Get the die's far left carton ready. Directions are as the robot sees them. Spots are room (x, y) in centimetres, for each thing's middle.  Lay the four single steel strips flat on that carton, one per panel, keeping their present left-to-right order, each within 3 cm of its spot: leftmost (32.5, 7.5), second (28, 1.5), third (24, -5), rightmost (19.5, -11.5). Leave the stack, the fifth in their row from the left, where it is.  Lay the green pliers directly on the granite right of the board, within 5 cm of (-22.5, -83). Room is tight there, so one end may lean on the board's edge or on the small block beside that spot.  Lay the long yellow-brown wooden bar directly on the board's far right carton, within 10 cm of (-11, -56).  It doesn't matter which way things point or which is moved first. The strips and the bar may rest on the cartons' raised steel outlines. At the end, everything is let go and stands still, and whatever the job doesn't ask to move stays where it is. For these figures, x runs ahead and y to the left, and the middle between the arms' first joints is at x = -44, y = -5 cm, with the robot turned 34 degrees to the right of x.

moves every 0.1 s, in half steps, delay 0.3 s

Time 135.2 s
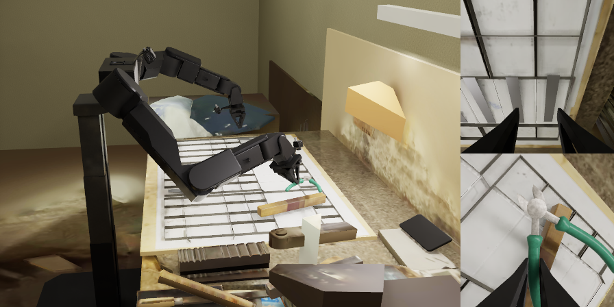C520 R558675650546588510566474429012e477647595 L512676822514599501489501599043e438590813

R526480425501534494490
R529482419499536494490
R527488417499538494490e503480478
R525494417501536496490e503480478
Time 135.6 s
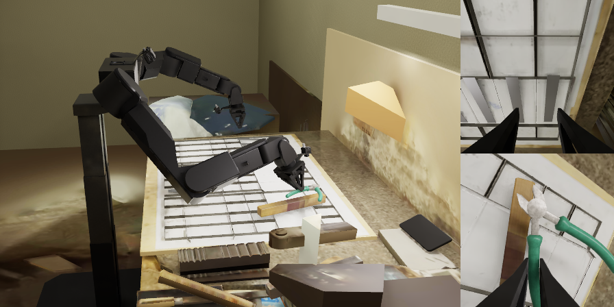C520 R560675638548588499549473417012e475647591 L512676822514599501489501599043e438590813

R525494415496534497490
R526494423499534496490
R528492425501534494490
R528492425501536494490
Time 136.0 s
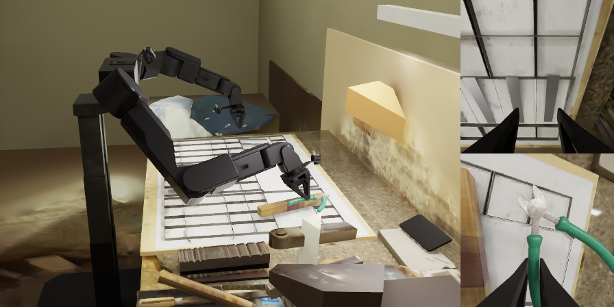C520 R563678623547588487526472408012e474646588 L512676822514599501489501599043e438590813

R530494425501536496490
R532494428501534494490
R537488432501534492490
R538488441501532492490
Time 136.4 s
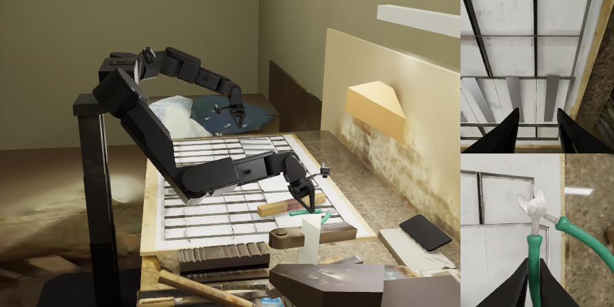C520 R565682608541588475503472404012e473646588 L512676822514599501489501599043e438590813

R540494445501532492490
R535500450501520494490
R530502460501508494490e522474501
R527496467503504494490
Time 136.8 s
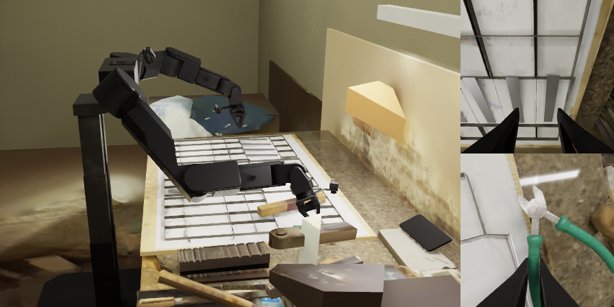C520 R568688593535587466481471406012e475645589 L512676822514599501489501599043e438590813

R525478477
R527474477499504494490
R527478481499502492490
R526480485501502492490
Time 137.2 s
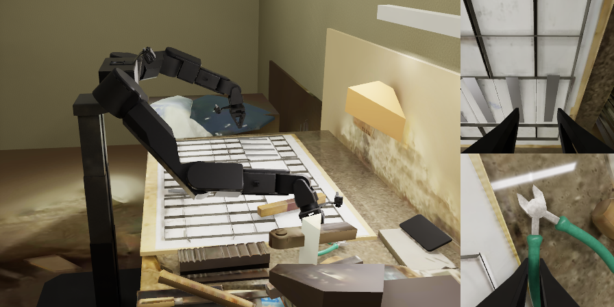C520 R569695587533588465476472407012e477643591 L512676822514599501489501599043e438590813

R525478491503502492490
R525476495501502494490
R523482495
R521486497
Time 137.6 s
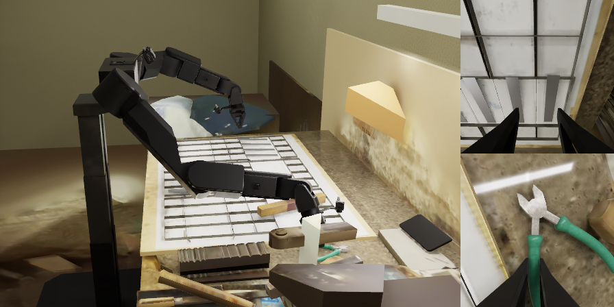C520 R570697584533587464476471408012e478643591 L512676822514599501489501599043e438590813

R516492500
R513494506
R513492508
R513490510
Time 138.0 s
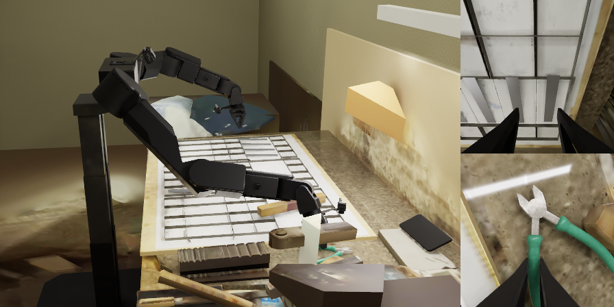C520 R571697582534586463475470408012e479642591 L512676822514599501489501599043e438590813

R513490510
R513488510
R513488510
R513488510
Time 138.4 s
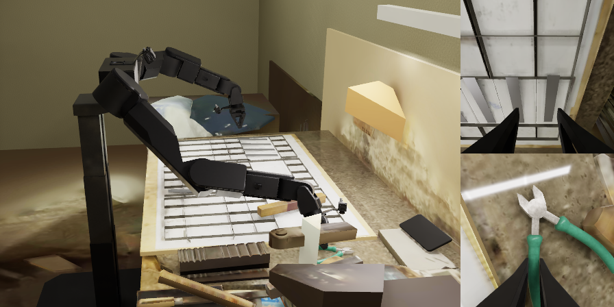C520 R571697581535586462474470408012e479641592 L512676822514599501489501599043e438590813

R509494509
R509494509
R507494507
R505494505
R504494503
R504494503
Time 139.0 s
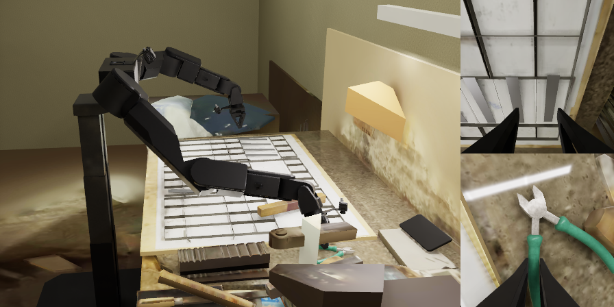C520 R572697582534586463474471408012e480641592 L512676822514599501489501599043e438590813

R504494503
R504494503
R504494503
R504494503
R504494501
R502496500
R502496498
R502496498500500500519
R500496498500500500519
R502496498500500498516
hold
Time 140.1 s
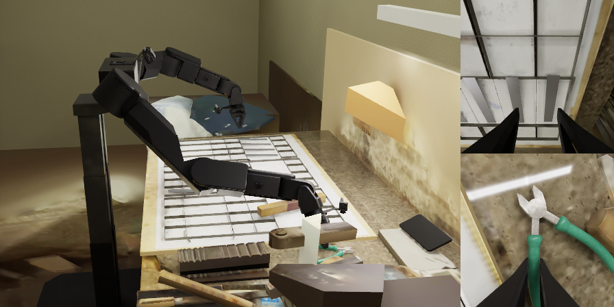C520 R572697583535586463474471408013e480641592 L512676822514599501489501599043e438590813

R497502496
R497502496
R497502496
R496480497
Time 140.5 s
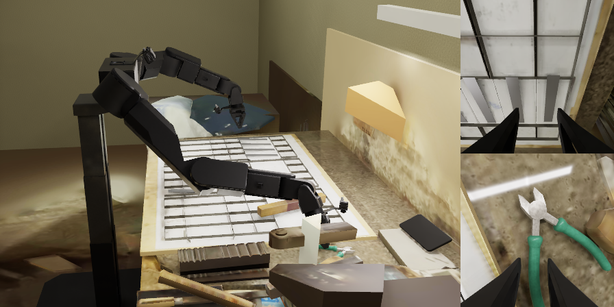C520 R573697583535586463474471408029e480641592 L512676822514599501489501599043e438590813

R494458499
R492434499
R483430490
R471438494
R461448503
R455452508
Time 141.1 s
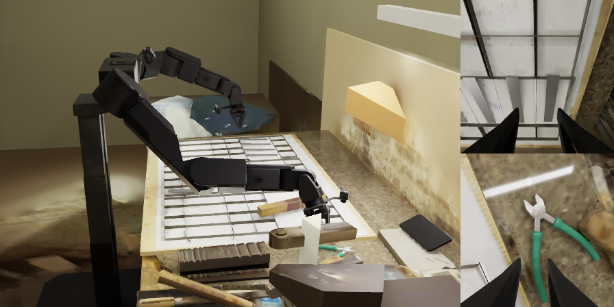C520 R572688585534587466474474407029e479640590 L512676822514599501489501599043e438590813

R452454510
R469474502
R488492498
R493506495
